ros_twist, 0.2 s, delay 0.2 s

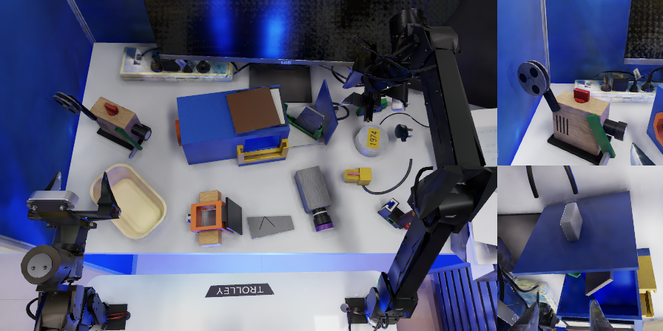R 448 -249 169, 21 38 -90, -97 16 -16, 35. L 254 306 172, 100 -2 -1, -2 -100 0, 88. Camera 7 -2 856, 37 -3 -93, -2 -100 3

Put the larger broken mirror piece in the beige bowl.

right_twist: {linear: {x: -0.022, y: 0.074, z: -0.011}, angular: {x: -0.10, y: 0.24, z: -0.59}}
right_gripper: {position: 0.031}
left_twist: {linear: {x: 0.000, y: 0.000, z: 0.000}, angular: {x: 0.00, y: 0.00, z: 0.00}}
left_gripper: {position: 0.088}
